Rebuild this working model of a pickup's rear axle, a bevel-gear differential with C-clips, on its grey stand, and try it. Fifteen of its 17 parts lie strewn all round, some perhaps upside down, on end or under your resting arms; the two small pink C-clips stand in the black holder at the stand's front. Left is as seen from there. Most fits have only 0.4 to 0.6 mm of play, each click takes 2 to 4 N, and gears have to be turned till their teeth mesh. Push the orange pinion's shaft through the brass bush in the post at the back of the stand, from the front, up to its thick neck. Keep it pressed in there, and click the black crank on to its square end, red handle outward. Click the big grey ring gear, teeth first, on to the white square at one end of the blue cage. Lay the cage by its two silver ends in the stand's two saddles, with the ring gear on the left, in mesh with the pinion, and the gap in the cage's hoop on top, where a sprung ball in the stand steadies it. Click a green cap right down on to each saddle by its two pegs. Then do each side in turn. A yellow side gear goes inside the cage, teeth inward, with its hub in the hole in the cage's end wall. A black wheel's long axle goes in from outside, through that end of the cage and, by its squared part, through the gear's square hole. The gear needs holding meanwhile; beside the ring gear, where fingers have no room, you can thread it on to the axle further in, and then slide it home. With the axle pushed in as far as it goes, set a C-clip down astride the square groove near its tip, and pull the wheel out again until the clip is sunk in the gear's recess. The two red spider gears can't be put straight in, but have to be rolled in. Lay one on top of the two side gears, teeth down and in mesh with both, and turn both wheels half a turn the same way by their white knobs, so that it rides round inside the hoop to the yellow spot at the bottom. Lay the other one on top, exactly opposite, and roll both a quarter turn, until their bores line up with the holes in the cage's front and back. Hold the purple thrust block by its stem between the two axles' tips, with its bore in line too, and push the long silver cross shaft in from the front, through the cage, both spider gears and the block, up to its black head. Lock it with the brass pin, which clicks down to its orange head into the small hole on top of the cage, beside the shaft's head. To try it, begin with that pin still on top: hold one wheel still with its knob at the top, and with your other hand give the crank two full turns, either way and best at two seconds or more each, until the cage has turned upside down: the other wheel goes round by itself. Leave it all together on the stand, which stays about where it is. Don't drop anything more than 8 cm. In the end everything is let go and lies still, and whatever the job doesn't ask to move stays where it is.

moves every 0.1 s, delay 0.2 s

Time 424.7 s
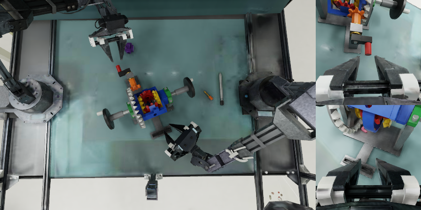C581 R512686258439557555568501574031 L464672322515561422410475463030

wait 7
L501505493
L502509488
L502510487
L503509486
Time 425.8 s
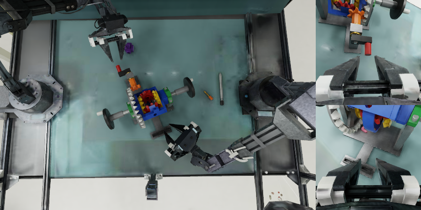C581 R512686258439557555568501574031 L464673321516561423411475462030

L503508487
L503508488
L502507490
L502506490
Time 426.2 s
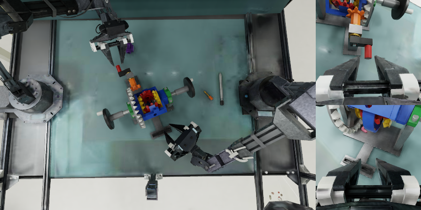C581 R512686258439557555568501574031 L465675318516561423411475462030

L502506489
L501507489
L501506490
L501504492
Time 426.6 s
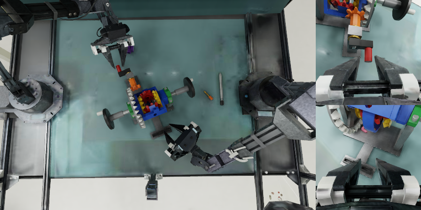C581 R512686258439557555568501574031 L465677316516561423411475462030

L501503494
L500502495
L501502496
L500502495
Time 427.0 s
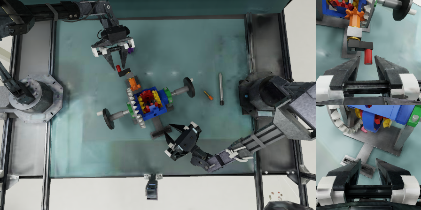C581 R512686258439557555568501574031 L465678315516561423411475462030

L500501496
L500502497
L500501498
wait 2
L500501500499500500494
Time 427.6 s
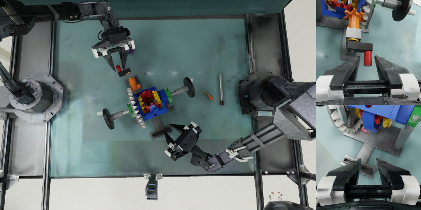C581 R512686258439557555568501574031 L465678314515561422411475463030

L501500500500500500494
L500501500500500500489
L500501500500500500489
L500500500499500500489
L500500500499500500492
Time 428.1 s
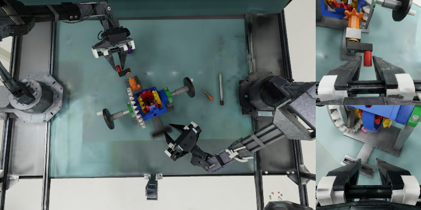C581 R512686258439557555568501574031 L465678314515561422411475463017

L500501500500500500495
hold
hold
L500501500500500500505
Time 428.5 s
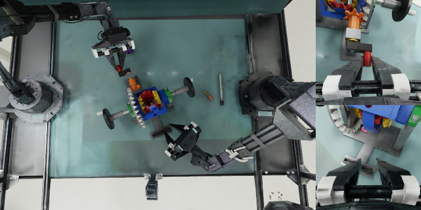C581 R512686258439557555568501574031 L465678314515561422410475463014

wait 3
L501498501
L501495501
L502492501
L502490501
L503490501
L504488502
L506487503
L507486503
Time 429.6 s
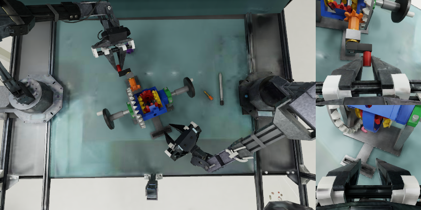C581 R512686258439557555568501574031 L465677314515560422411474463014

L508486504
L509486504
L511487504
L512488505
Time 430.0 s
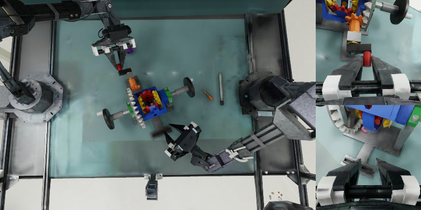C581 R512686258439557555568501574031 L466674315513560421411473464014

L513489505
L513492505
L513494505
L512496505
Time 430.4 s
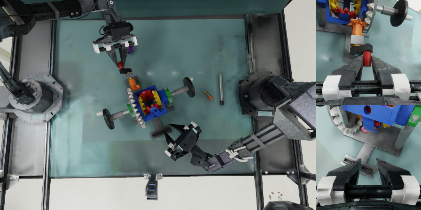C581 R512686258439557555568501574031 L469671316514560422410474464014

L511497505
L510500505
L510501504
L510501504
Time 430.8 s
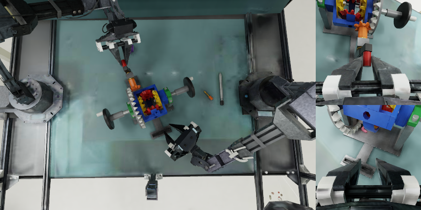C581 R512686258439557555568501574031 L472670317515560422410475464014

L509502504
L508503504
L508505504
L508505504
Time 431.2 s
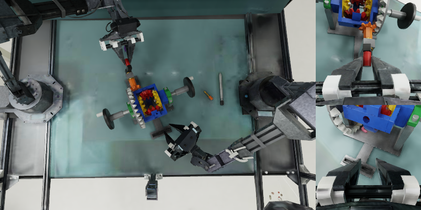C581 R512686258439557555568501574031 L475671318516560422410476463014

L507505504
L505504503
L503502501
L501501501
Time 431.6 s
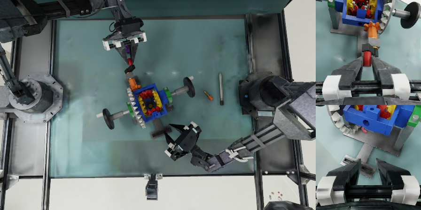C581 R512686258439557555568501574031 L477673319516560422410476463014

L501500501
hold
R514501505498505499500
R529503511496511498500
R530503511496511498500
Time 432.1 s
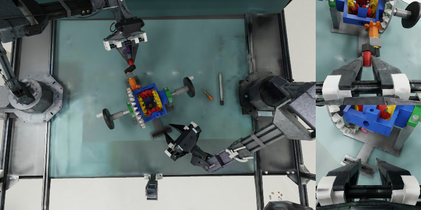C581 R514686259442558557571502571031 L477673319515561422410475463014

R534504511496511497500
R538505514495513496500
R533504512496511497500
R534504513496512497500
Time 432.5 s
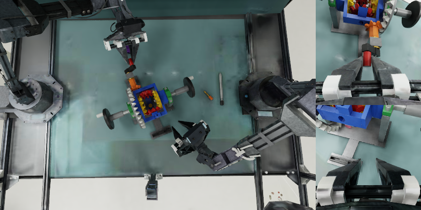C581 R525686263452563561581505559031 L477673319515561422410475463014

R539505514495513496500
R534505512496511496500
R535506513496511497500
R538506514496513497500
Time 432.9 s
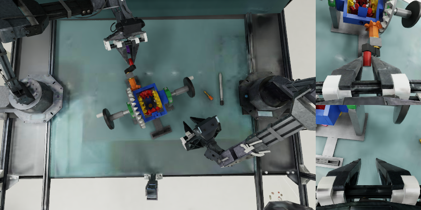C581 R536687267463569563589506546031 L477673319515561422410475463014

R534506513497511496500
R536506514497512496500
R540506515496513496500
R535506513496511496500
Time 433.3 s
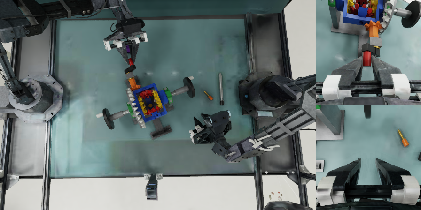C581 R548688271474573563595507531031 L477673319515561422410475463014

R535506513496511496500
R536507514496512496500
R534507514497511496500
R523506509499507496500
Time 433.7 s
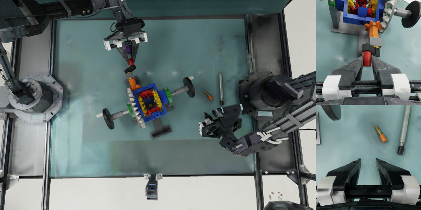C581 R559689275485578561598506517031 L477673319515561422410475463014

R520506508499506496500
R520506509499506496500
R519505509499506497500
R517505509500505497500
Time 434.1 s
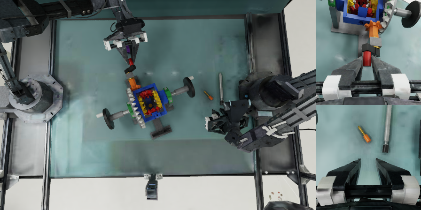C581 R565689277491580559599504509031 L477673319515561422410475463014

R515505508500504497500
R514505507500504497500
R513505508501504497500
R513506508501504498500
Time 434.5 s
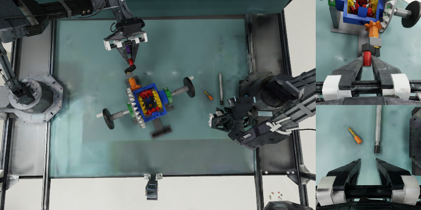C581 R569689278494582557600504505031 L477673319515561422410475463014

R513505507501504498500
R510505506501503497500
R507504505502501497500
R505504505502501498500
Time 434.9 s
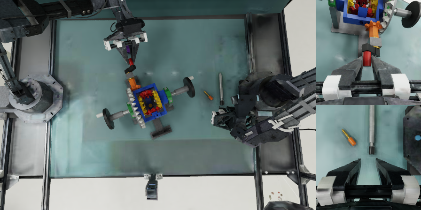C581 R571690279496583556600504501031 L477673319515561422410475463014

R505504505502500498500
R505504505502501497500
R505504505502500497500
R504504503
R503503503
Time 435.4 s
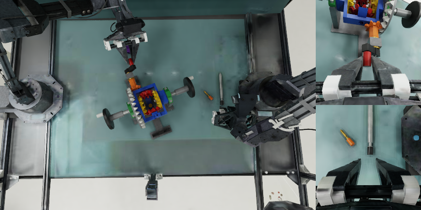C581 R572690279497582557600503501031 L478673319515561422410475463014

R501502502
hold
hold
hold
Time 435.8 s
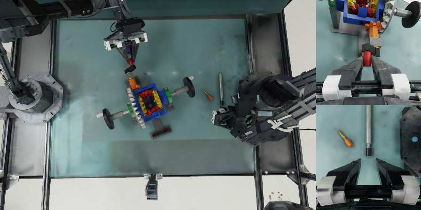C581 R572691280498582558600501501031 L478673319515561422410475463014

hold
R500503502
R500505503
R499505504
R499505504
R499506504501500501500
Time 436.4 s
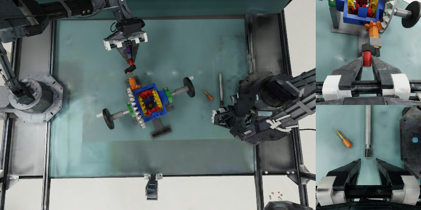C581 R573692281499582558600501501031 L478673319515561422410475463014

R499506505
R499506504
R499506505
R499505504
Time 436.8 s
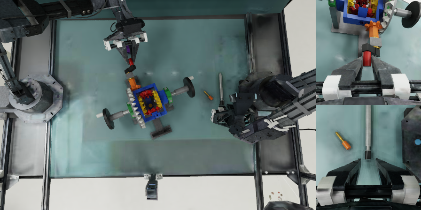C581 R573695283498581558600501502031 L478673319515561422410475463014

R499506504
R499506504
R499506504
R499506505501501501500
